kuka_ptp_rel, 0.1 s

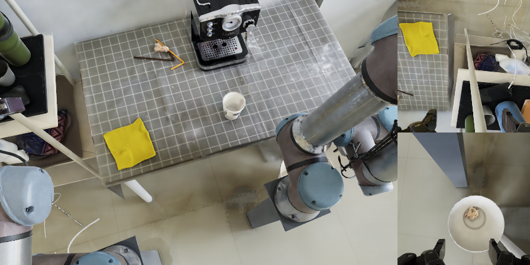R joints -10 -79 159 -166 -94 -9, 72 -555 669, -7 6 -100, 100 0 -7, 63. L joints 71 -126 112 -103 -81 -14, 377 357 1158, 48 0 -88, 3 100 1, 88. Camera -25 50 1743, 33 -13 -93, -36 -93 0

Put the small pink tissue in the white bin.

R: PTP_REL {A1 4.14, A2 -4.19, A3 -2.56, A4 9.59, A5 0.12, A6 4.42}
R: GRIP(62.3)
L: GRIP(87.6)
